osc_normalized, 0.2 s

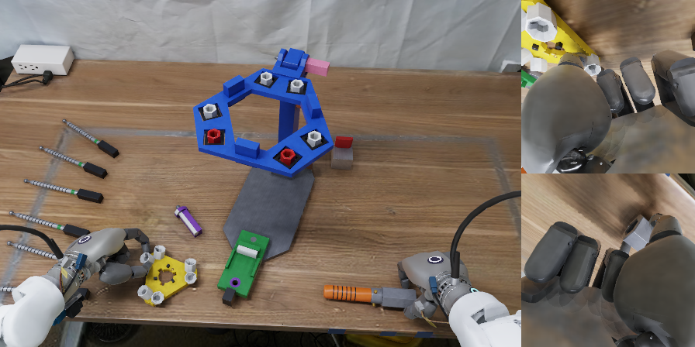R 365 -249 26, -1 -6 -100, -100 8 0, 35, tips -32 -144 235, -30 -192 238, -7 -141 131, 15 -145 126, 32 -144 124. L 423 248 21, 16 -47 -87, 94 34 -1, 19, tips -46 147 236, -46 174 236, -18 134 146, 1 139 144, 16 150 121. Camera 2 10 853, 61 3 -79, 5 -100 1

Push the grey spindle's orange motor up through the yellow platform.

[0.000, 0.082, 0.155, 0.102, -0.026, -0.003, 1.00, 0.000, 0.000, 0.000, 0.000, 0.000, 0.000, 0.000, 0.000, 0.000, 0.000, 0.000, 0.000, 0.000, 0.000, 0.000, -0.001, -0.024, 0.187, -0.026, -0.013, -0.027, 1.00, 0.000, 0.000, 0.000, 0.000, 0.000, 0.000, 0.000, 0.000, 0.000, 0.000, 0.000, 0.000, 0.000, 0.000, 0.000]
